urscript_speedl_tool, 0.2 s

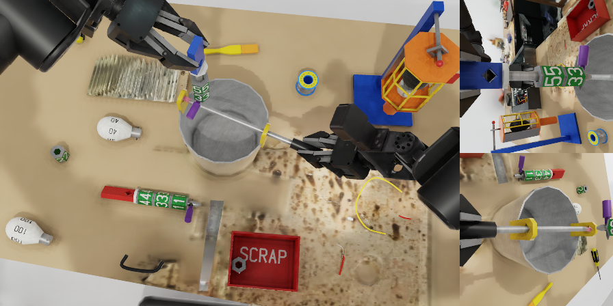R 149 904 263, -67 70 26, 39 3 92, 20. L -56 686 350, 81 49 -33, 38 0 92, 30. Camera 1087, 0 96 27, 100 0 0

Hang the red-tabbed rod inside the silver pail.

speedl(in_tool([-0.065, 0.001, -0.066, 0.00, 0.00, 0.00]), a=5) # right
rq_move(255) # right
speedl(in_tool([0.000, 0.000, 0.000, 0.00, 0.00, 0.00]), a=5) # left
rq_move(255) # left
